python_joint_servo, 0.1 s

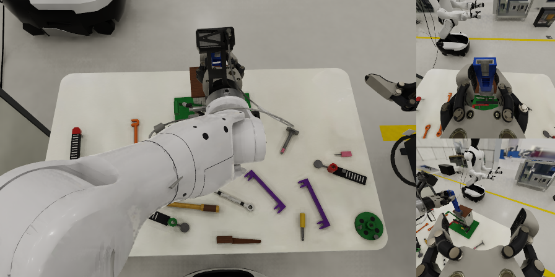R joints -71 -47 104 -123 -26 -6 53, 493 -276 482, 87 49 -3, 49 -87 0, 126. L joints -39 -99 54 -89 -102 38 42, 617 7 352, 97 3 -25, 3 -100 0, 38. Camera 186 53 897, 39 -2 -92, -6 -100 0
right.servo_j([-1.233, -0.824, 1.819, -2.139, -0.448, -0.098, 0.931])
right.gripper.move(0.126)
left.servo_j([-0.684, -1.723, 0.944, -1.553, -1.775, 0.666, 0.727])
left.gripper.move(0.038)

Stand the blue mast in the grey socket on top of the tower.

left.servo_j([-0.678, -1.725, 0.946, -1.553, -1.776, 0.665, 0.730])
left.gripper.move(0.000)
